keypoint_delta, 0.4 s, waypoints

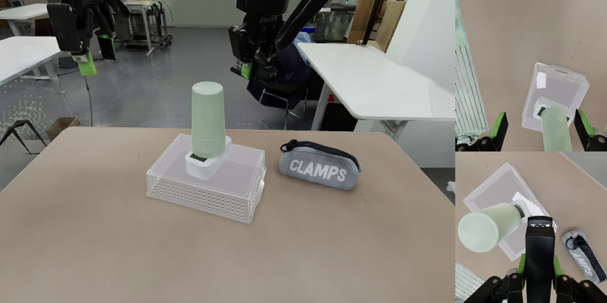R 57 173 498, -10 98 14, 81 0 58, 32. L -226 150 430, 1 100 -1, -1 1 100, 83. Camera 484, 1 62 78, 100 -2 0

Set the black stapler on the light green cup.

R440477488526501520474501482 L482501496500499502500500502
